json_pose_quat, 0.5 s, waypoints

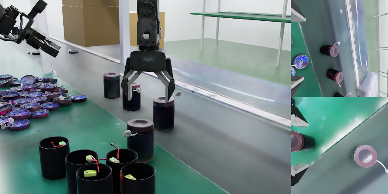R 437 -197 124, -1 1 -100, 83 -56 -1, 82. L 360 324 159, 77 -23 -59, -27 -96 2, 107. Camera 83 -858 364, 44 85 -30, 89 -46 0
{"right": {"position": [0.437, -0.197, 0.124], "rotation": [0.005, -0.882, -0.471, 0.000], "gripper": 0.082}, "left": {"position": [0.360, 0.324, 0.159], "rotation": [0.073, 0.883, -0.118, 0.448], "gripper": 0.107}}

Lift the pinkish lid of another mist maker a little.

{"right": {"position": [0.545, -0.090, 0.115], "rotation": [0.002, -0.821, -0.571, -0.001]}}
